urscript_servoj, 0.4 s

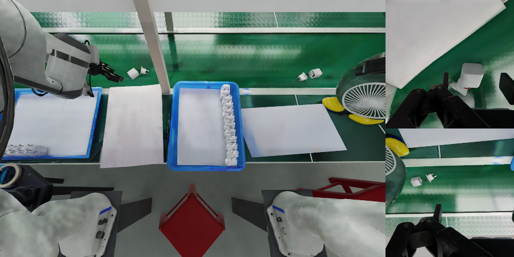R joints -5 -63 -7 -161 -3 127 -9, 347 -446 398, 48 0 -88, 2 100 2, 87. L joints -34 25 34 -127 -79 147 105, 593 354 78, 33 -33 -88, 68 74 -2, 66. Camera 84 1 725, 34 -1 -94, -1 -100 0
servoj([-0.0934, -1.1025, -0.1204, -2.8149, -0.0458, 2.2147, -0.1494]) # right
rq_move(0) # right
servoj([-0.5975, 0.4428, 0.5896, -2.2230, -1.3712, 2.5711, 1.8354]) # left
rq_move(63) # left

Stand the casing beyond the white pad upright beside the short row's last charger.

servoj([-0.5511, 0.5336, 0.5435, -2.1388, -1.4575, 2.5433, 1.9352]) # left
